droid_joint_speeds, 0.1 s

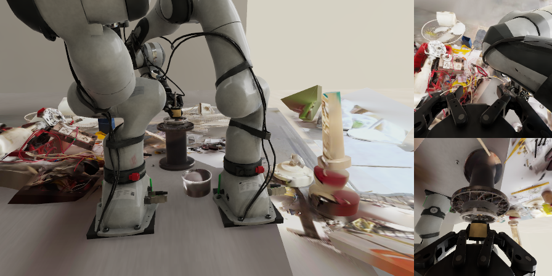R joints 54 22 -27 -103 6 70 -9, 327 18 227, -69 -40 -60, 52 -85 -3, 44. L joints 4 -64 8 -159 3 123 6, 348 238 403, 49 -2 -87, 3 -100 3, 89. Camera -756 40 447, 95 -13 -29, -14 -99 0

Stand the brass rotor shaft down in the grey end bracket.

[0.00, 0.02, 0.00, -0.02, 0.01, 0.05, 0.00, 0.96, 0.00, 0.00, 0.00, 0.00, 0.00, 0.00, 0.00, 0.01]
